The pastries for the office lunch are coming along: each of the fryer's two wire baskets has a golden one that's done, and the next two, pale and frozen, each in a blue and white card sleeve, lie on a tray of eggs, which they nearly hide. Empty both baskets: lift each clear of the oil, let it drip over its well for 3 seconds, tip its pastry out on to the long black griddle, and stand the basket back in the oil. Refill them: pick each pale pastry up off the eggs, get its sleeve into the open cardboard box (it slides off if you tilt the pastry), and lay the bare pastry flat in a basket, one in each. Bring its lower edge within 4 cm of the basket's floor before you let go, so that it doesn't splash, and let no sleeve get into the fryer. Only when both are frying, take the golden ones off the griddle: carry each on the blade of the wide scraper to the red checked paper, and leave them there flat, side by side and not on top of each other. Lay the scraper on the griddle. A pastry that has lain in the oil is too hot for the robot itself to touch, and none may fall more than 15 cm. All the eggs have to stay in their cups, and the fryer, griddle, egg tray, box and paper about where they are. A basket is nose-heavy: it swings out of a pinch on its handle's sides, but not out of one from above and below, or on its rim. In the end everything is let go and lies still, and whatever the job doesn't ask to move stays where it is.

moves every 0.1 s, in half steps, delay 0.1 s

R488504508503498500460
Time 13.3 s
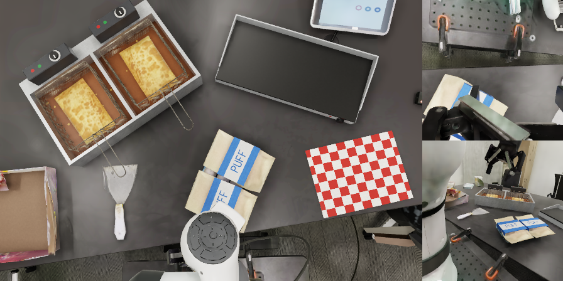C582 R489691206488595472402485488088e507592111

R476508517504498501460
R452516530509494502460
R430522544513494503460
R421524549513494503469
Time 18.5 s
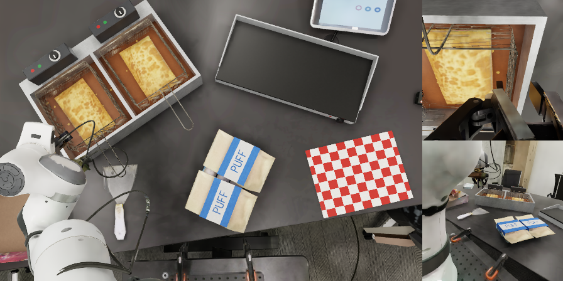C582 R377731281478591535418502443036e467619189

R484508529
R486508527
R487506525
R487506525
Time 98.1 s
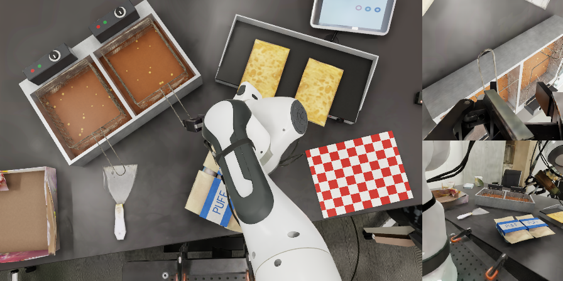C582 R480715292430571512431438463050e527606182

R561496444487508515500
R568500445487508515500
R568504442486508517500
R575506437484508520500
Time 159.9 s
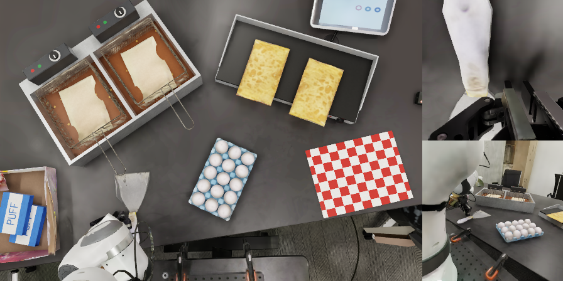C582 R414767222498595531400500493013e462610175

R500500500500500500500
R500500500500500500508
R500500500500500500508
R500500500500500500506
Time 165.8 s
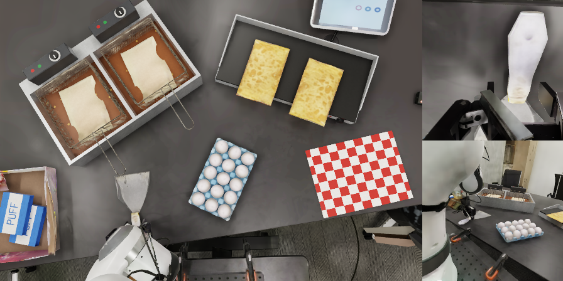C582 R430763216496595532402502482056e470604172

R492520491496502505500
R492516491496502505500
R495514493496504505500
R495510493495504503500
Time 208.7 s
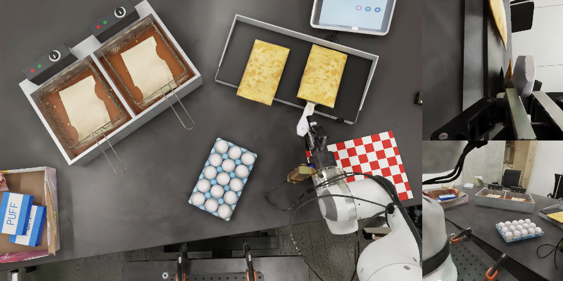C582 R569745301479516596509402519014e568636175

R498444490518500497490
R500444497517500496490
R500446503515500494490
R501446508515500494490
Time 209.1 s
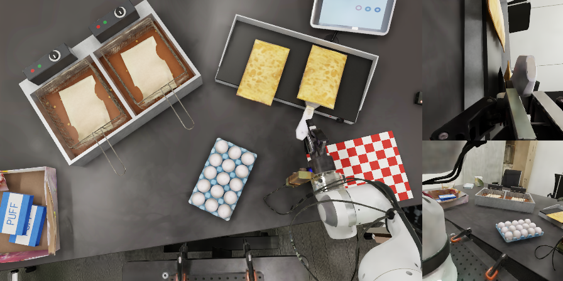C582 R568744298479515597510402517014e568635173

R501446511515500494490
R503446513517500496490
R504446514517500496490
R505452512514502496490
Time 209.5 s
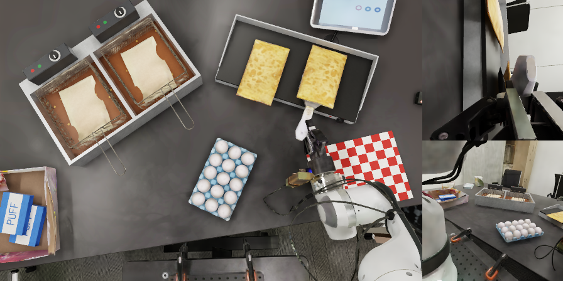C582 R568744298479515597509402517014e568635173

R505462509511502496490
R505476507507502498490
R503488503
hold
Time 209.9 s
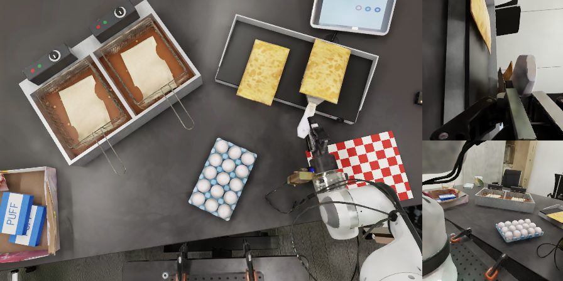C582 R568737299478509597507401511014e567633172

R502504501
R502504501
R503504503
R503504503
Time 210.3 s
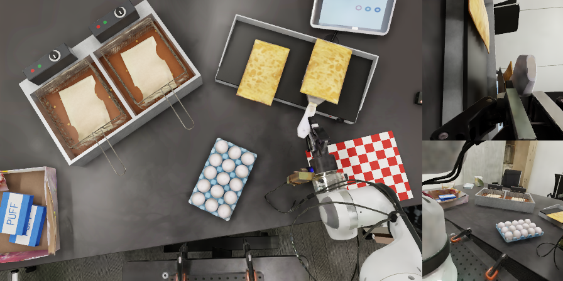C582 R568737299479509597507401511014e567633172

R503504503
R503504503
R503504503
R503504503
R503504503
R503504503
R503504503
R503504503
R502502501
R500502503
R500502503
hold
R499504502
R498504499
R495510493504500498490
R495514488
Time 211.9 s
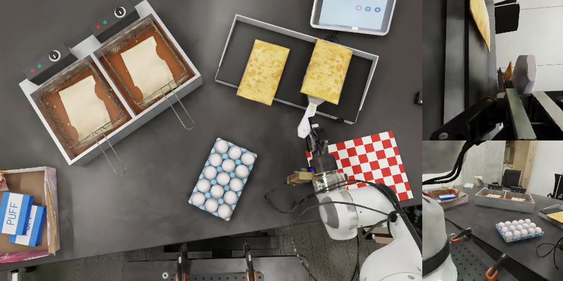C582 R568738299480509598508401510014e568633172

R493520484505500497490
R491522480508500496490
R491526480507500498490
R490528481505498497490
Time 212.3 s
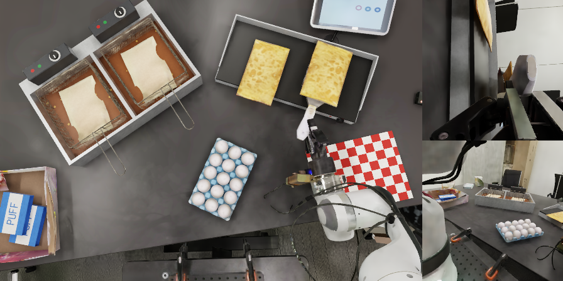C582 R568741297480507598507401508014e569636172

R490530484
R490530487
R491522492
R491516495
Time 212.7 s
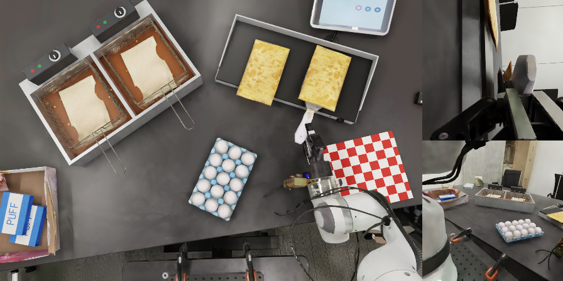C582 R568745295481506598507400507014e570639172

R491508498
R491504498503496497490
R492500501503496497490
R492500504503496497490
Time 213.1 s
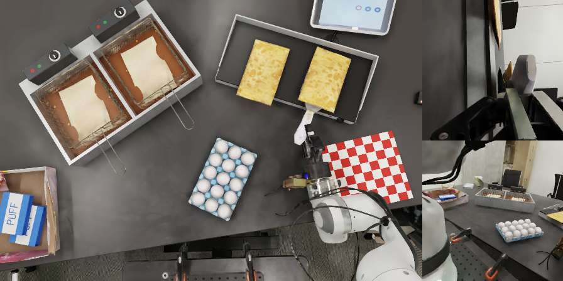C582 R568747295482505598507400506014e571641172

R495500512
R498500519
R498502527
R496502530501494498490
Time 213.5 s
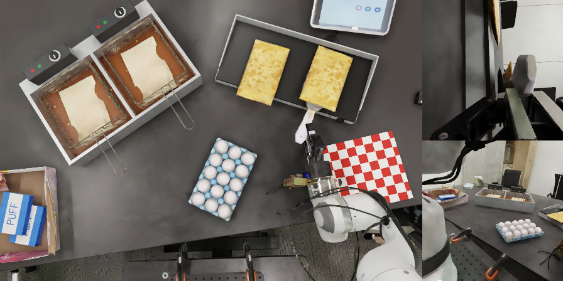C582 R569747296482504598506400505014e571641173

R494504526498494499490
R494506523497494500490
R495506522497494500490
R495508522497494500490
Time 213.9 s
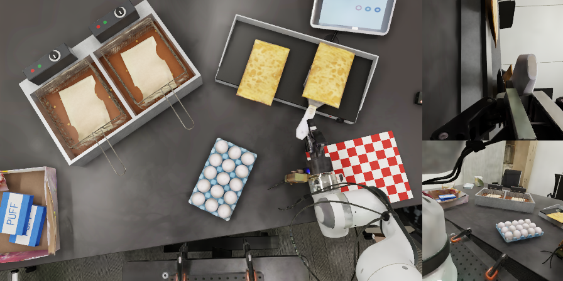C582 R570746299482503598505400504014e571643174

R495510522496494502490
R494510521494494501490
R493510515494494501490
R491510511496494499490
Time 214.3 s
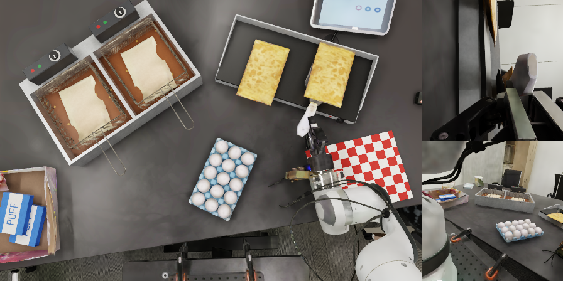C582 R571746301482502598506400503014e571644175

R491510508496494499490
R491510505496494499490
R491510505496494499490
R491510505496494499490
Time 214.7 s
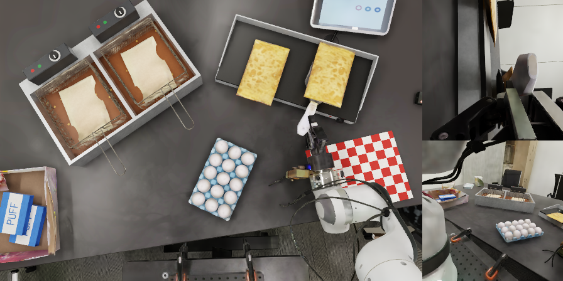C582 R571746302482502598506400503014e571644176

R492510504496496499490
R496508502
R497506500
R498504496
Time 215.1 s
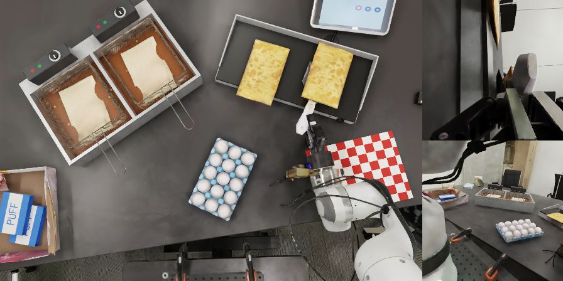C582 R570747303480504598506400505014e570644177

R498504496
R498504496
R498504496
R498504496
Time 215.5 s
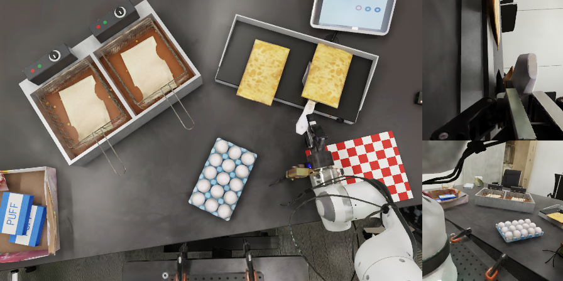C582 R570747303480504598506400505014e570644177

R498504496
R498504496
R498504496
R498504496
R499498494
R498494493
R498482490
R496470486
R492454475
R488436464
R495422449503500497490
R502408437505500497490
R524414424507496498490
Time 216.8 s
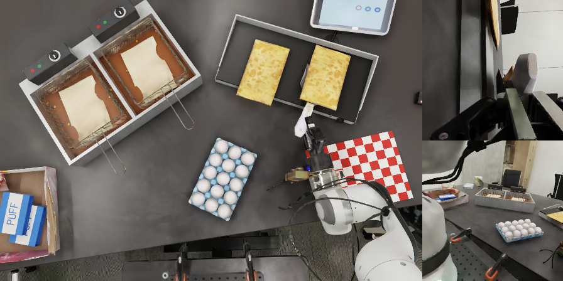C582 R568746301479505598505400507014e570641176

R538424412507492501490
R534438427506492502490
R542448426505490504490
R544452427505488504490
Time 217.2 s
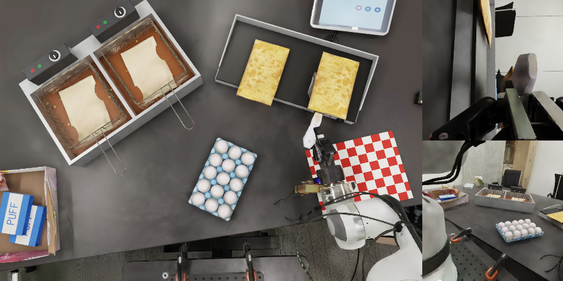C582 R574740290476505597503400506014e570634169

R535454438505488504490
R543454435503488505490
R550454432505486507490
R546454444505488507490
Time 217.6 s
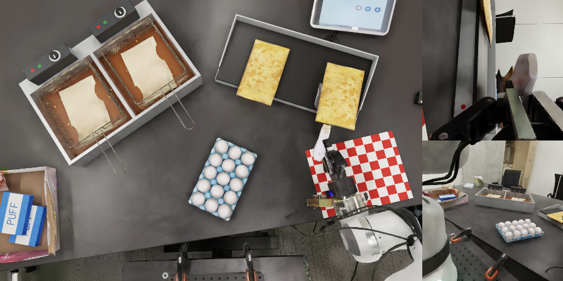C582 R580740281470505595502400506014e571633165

R555454442506488505490
R559454440506486505490
R550456448506488505490
R556456445506488505490
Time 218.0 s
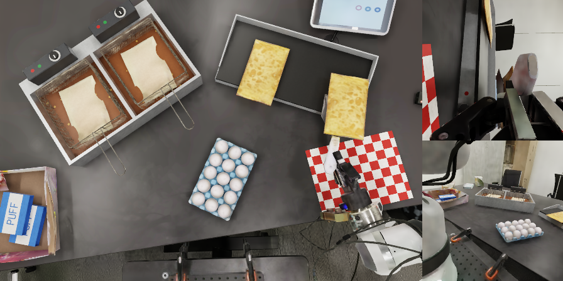C582 R587739271464506593502400507014e572633162

R559458440505486507490
R552460449505488507490
R558462444505488507490
R563464443508488506490
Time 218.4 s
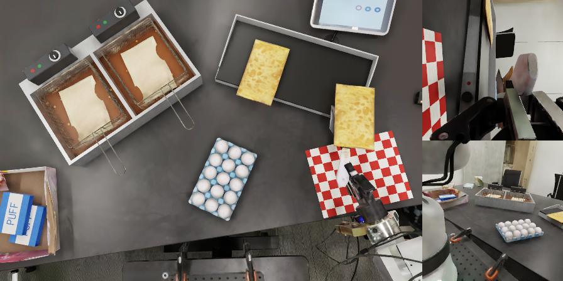C582 R595738262458507590501400508014e573633159

R552468452508488506490
R559472447508488506490
R563476443506488508490
R552476455508490509490
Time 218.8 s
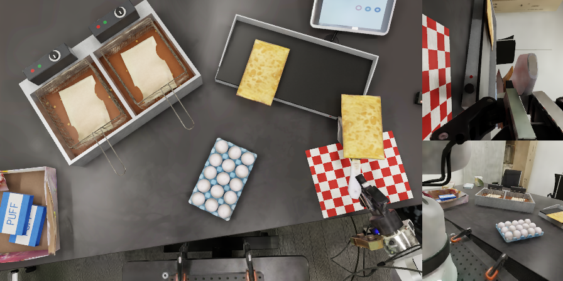C582 R602737254452507588500400508014e575635156

R558478452508490509490
R562480447508488509490
R567484441506488508490
R572488437506488508490
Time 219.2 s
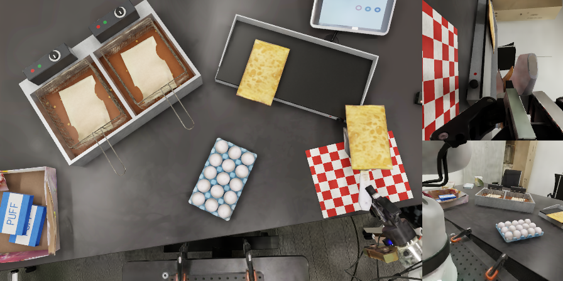C582 R609738246447507585500400509014e578640153

R572494440506488508490
R568498442506488508490
R566502445505488507490
R564504447505490507490
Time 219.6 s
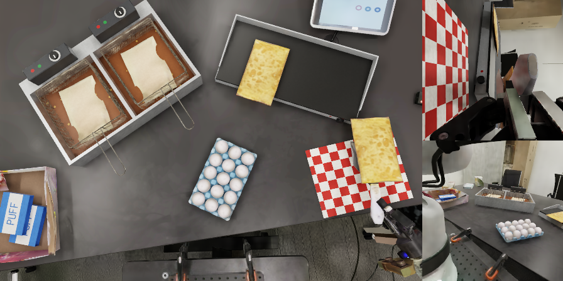C582 R617741236442508581500401510014e581648151

R563502448505490507490
R559498453506492508490
R553494461508492506490
R546490466508494506490
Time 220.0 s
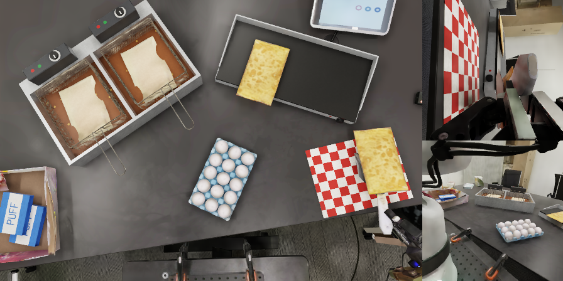C582 R624745229439509578500401512014e583657149

R541488472506494505490
R536484475506496505490
R531482478506496505490
R529478480508498506490
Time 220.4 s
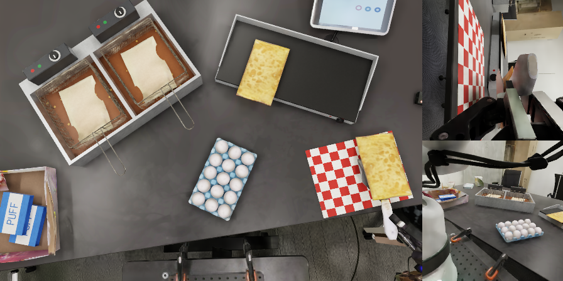C582 R628748225436510576500401512014e584665148

R525476482508498506490
R525476482508500506490
R525478479506500505490
R524476481506500505490
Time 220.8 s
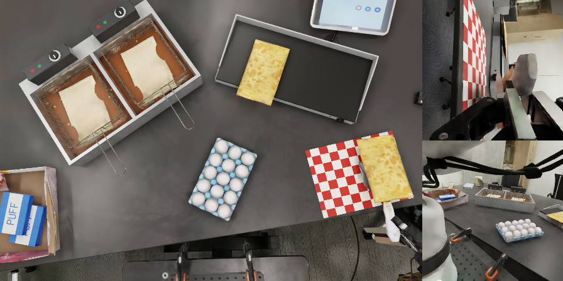C582 R630749223435510576500401512014e584670147

R521474484506500505490
R517470488508500506490
R513470490508500506490
R512470492508500506490
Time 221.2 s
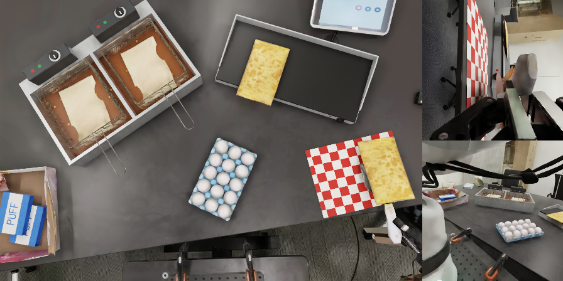C582 R631749222435510575499401513014e584672147

R512470492506500505490
R512472495506502505490
R511478496505502504490
R506486499505502504490
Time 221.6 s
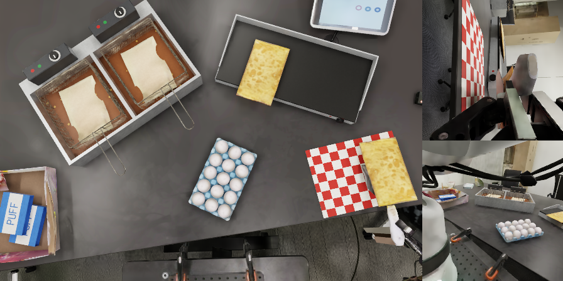C582 R632747221434508575501401511014e584674146

R502494504
R498500506
R498502506
R499502504
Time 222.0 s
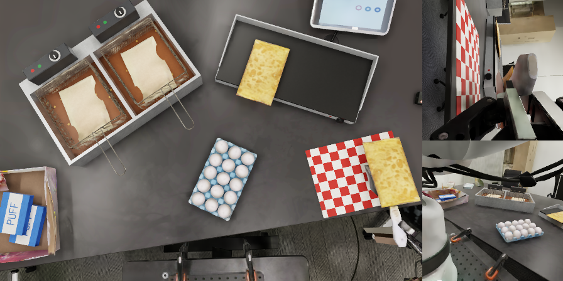C582 R633745221434506575502400509014e585674145

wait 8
R499504502496500499490
R497508503494500498490
R496514507488502498490
R495518512484502497490
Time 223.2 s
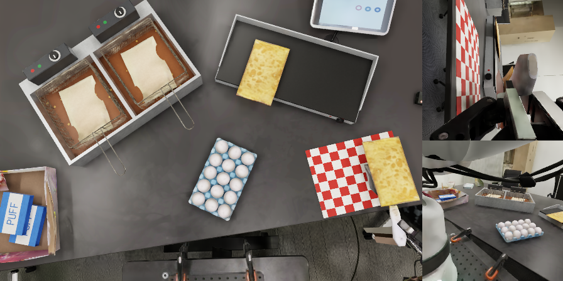C582 R633746221434506575503401510014e584675145

R496516515480502496490
R494508513477502497490
R491496511477502497490
R492488506474502497490
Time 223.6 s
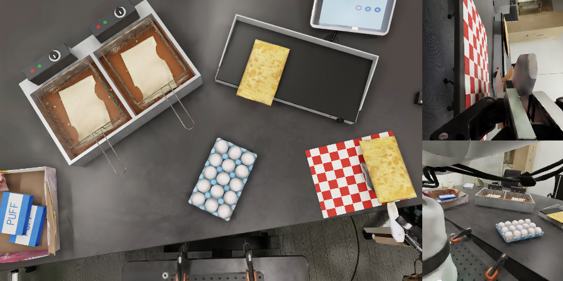C582 R633749224435511575502401517014e584673148

R490484502474500497490
R489484501474500497490
R486486499475500495490
R484488497475500495490
